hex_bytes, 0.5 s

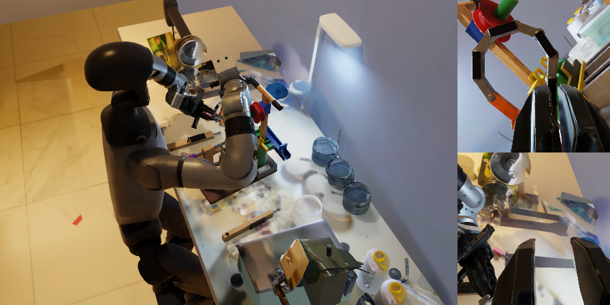R -3 729 921, -14 36 92, 92 -28 26, 22. L -41 899 940, 69 -18 -70, -40 72 -57, 5. Camera 1028, 0 75 67, 100 0 0

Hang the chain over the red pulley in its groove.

8008057FE800800800BA58A66CC85AC598156EFFFF
